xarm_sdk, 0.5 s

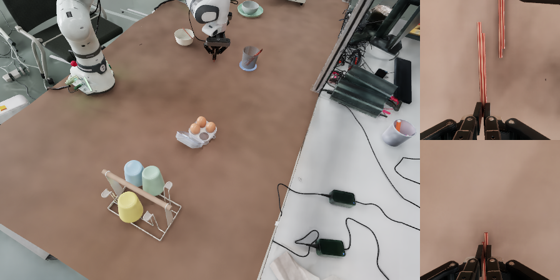R 398 -53 24, -3 1 -100, -86 -51 2, 7. L 331 116 56, -1 0 -100, -86 -51 1, 8. Camera 848 -1139 871, -21 54 -82, 89 44 6
right.set_servo_cartesian([398.3, -53.2, 23.7, 178.7, 1.5, -59.3])
right.set_gripper_position(72)
left.set_servo_cartesian([331.4, 115.8, 56.1, 179.5, 0.2, -59.4])
left.set_gripper_position(73)

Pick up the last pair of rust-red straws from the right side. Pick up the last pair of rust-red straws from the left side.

right.set_servo_cartesian([411.6, -52.3, 17.6, 179.7, -0.3, -59.9])
left.set_servo_cartesian([330.2, 117.5, 58.9, 179.9, 0.2, -59.6])
left.set_gripper_position(70)
